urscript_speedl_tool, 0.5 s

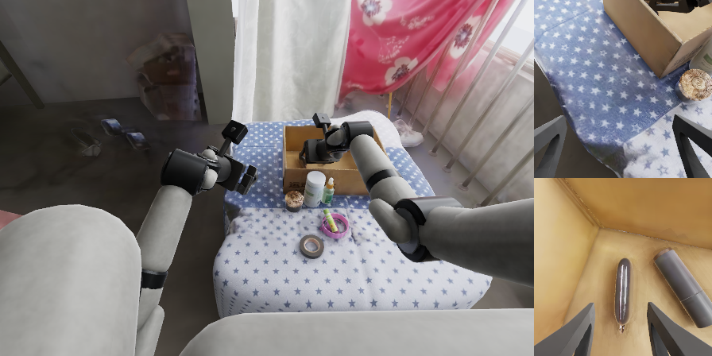R 133 546 634, -37 74 56, 93 25 28, 40. L -65 462 479, 40 67 62, 83 2 -56, 89. Base. Camera 597, 0 71 70, 100 -1 0

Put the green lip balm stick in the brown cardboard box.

speedl(in_tool([0.025, -0.055, -0.145, -0.12, 0.07, -0.13]), a=5) # right
rq_move(138) # right
speedl(in_tool([0.000, 0.000, 0.000, 0.00, 0.00, 0.00]), a=5) # left
rq_move(2) # left
set_base([0.000, 0.000, 0.000])
